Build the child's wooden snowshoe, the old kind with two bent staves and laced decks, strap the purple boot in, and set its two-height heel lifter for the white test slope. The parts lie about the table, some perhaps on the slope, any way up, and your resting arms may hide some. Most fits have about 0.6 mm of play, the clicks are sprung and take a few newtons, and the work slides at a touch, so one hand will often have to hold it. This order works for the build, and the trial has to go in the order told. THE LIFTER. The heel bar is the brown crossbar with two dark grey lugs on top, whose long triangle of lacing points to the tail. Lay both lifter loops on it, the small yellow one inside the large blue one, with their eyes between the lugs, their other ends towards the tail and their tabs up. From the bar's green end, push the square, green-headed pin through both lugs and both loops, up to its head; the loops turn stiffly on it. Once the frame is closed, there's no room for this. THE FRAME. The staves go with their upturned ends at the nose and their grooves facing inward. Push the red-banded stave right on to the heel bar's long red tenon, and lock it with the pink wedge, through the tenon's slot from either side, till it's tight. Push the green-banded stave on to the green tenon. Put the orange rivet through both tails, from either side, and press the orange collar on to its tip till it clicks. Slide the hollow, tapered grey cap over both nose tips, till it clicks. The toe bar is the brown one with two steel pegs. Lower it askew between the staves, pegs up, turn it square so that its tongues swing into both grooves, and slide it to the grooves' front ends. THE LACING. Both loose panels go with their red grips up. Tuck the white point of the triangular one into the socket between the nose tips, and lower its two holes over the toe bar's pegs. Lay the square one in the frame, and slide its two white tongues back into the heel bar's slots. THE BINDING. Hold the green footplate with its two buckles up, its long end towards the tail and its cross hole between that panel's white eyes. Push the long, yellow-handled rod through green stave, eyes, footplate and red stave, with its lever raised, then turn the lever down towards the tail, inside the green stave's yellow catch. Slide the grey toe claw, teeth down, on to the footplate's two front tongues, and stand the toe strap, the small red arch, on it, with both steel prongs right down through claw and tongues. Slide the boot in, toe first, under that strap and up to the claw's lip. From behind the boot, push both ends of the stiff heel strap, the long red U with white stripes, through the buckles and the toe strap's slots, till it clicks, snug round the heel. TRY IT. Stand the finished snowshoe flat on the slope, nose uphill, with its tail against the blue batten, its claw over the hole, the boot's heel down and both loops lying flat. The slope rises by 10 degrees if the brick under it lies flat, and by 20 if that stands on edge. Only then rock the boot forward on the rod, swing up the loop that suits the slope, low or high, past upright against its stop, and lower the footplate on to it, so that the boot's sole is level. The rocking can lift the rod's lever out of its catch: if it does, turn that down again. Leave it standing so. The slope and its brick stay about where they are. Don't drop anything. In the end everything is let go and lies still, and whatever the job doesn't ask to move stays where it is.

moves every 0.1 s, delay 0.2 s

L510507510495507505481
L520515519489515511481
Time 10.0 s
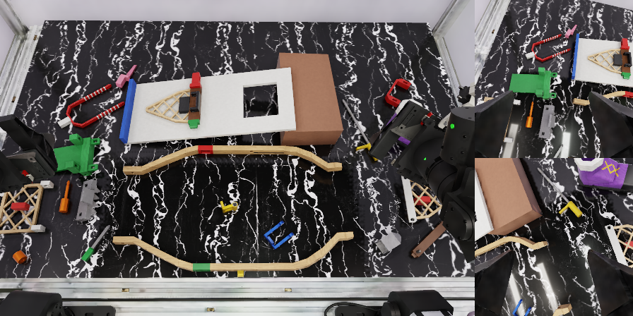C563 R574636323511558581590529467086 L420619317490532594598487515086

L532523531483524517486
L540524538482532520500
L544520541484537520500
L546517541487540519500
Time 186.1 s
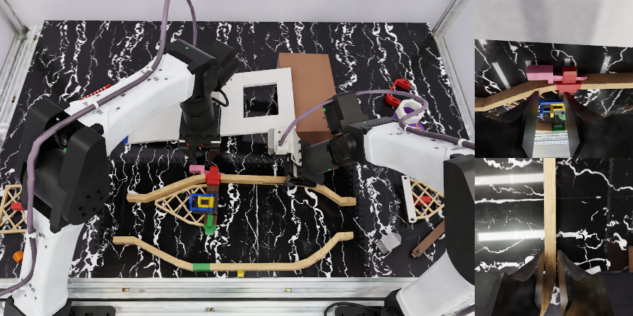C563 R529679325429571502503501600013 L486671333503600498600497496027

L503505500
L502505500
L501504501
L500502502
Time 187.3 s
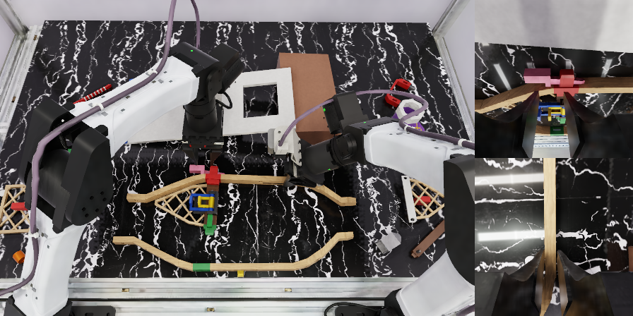C563 R529679325429571502503501600013 L487672334501600500600499495027

L499501499499500501537
L499500499499500500511
L499499499499500500507
hold
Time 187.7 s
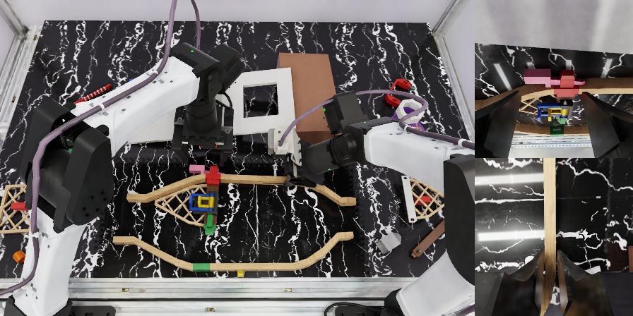C563 R529679325429571502503501600013 L487673333501600499600499495076

hold
hold
hold
hold
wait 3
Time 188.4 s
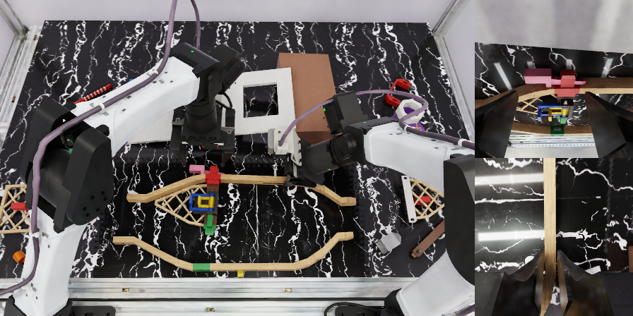C563 R529679325429571502503501600013 L487673333501600499600499495076

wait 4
L499507500
L498513499500499501500
L497518498
L497518497
L497517498
L499515500
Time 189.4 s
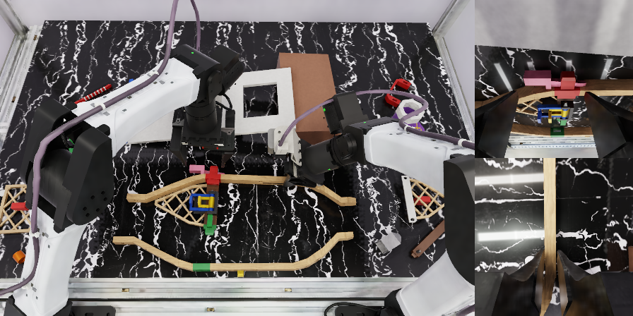C563 R529679325429571502503501600013 L486675333500600498600500495076

L499515499
L499516499
L498517498
L499516499
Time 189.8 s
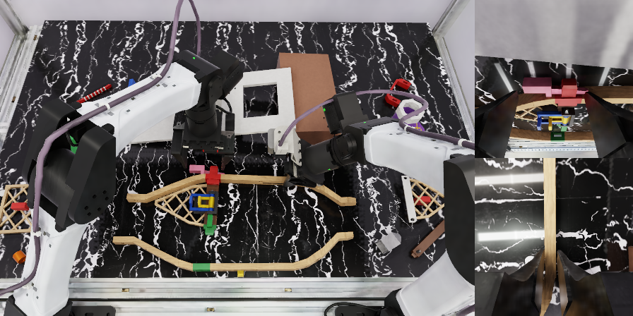C563 R529679325429571502503501600013 L486677333500600499600499495076

L499513498
L499510498
L498508498
L498507498
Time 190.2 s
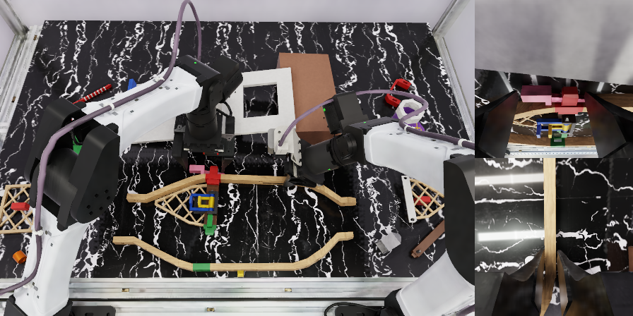C563 R529679325429571502503501600013 L486680333501600499600499495076

L498506498
L498506497
L498505498
L498503498
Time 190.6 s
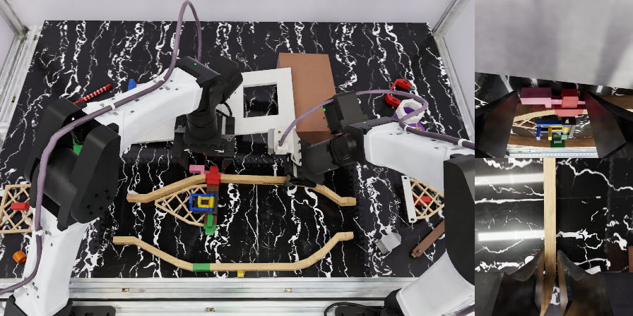C563 R529679325429571502503501600013 L486681333501600499600499495076

L498501498
L498500498
L498500498
L498499498
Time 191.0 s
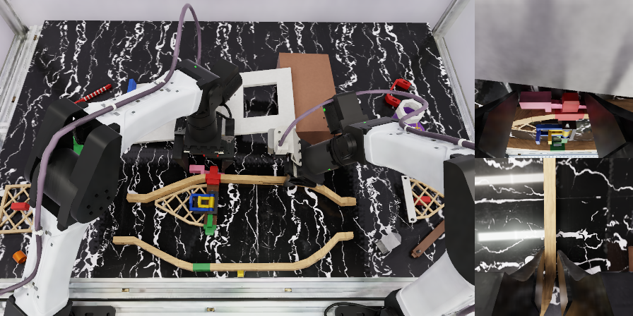C563 R529679325429571502503501600013 L486682333501600499600499496076

L499499498
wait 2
L499499500499500500471
L499499500499500500471
L499499499499500500479
L500499499499501500489
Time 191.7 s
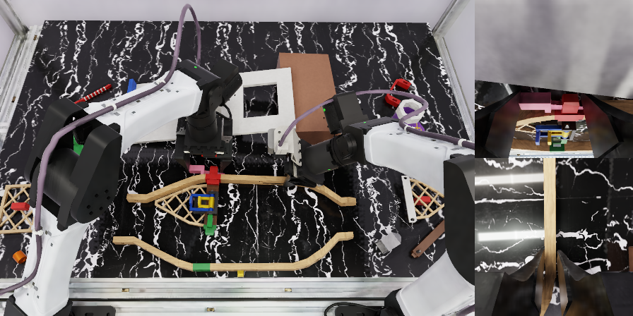C563 R529679324429571501503501600013 L486682333500600499600500497059

L500499499499501500489
L500499499499501500489
hold
hold
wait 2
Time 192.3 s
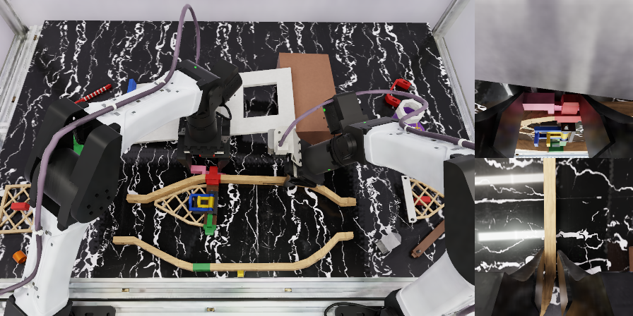C563 R529679324429571501503501600013 L486682333500600499600499497059

hold
hold
hold
hold
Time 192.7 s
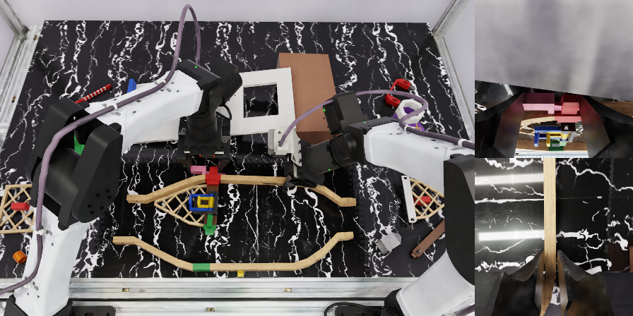C563 R529679324429571501503501600013 L486682333500600499600500497059

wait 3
R500500500500500500518 L500499500500501500518
R500500500500500500518 L500499500500501500518
R500500500500500500517 L500499500500500500515
L502501503
